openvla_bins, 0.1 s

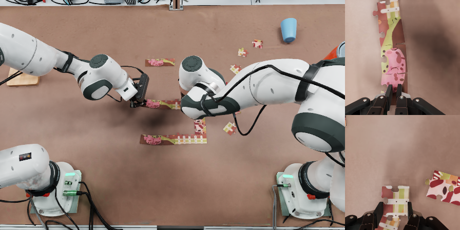R 76 -57 1090, 4 34 94, 28 90 -34, 44. L -142 -64 1119, 37 38 85, -19 92 -33, 12. Camera 1038, -2 -35 -94

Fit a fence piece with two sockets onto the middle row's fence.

126 129 128 128 131 136 94 128 128 128 128 128 128 35
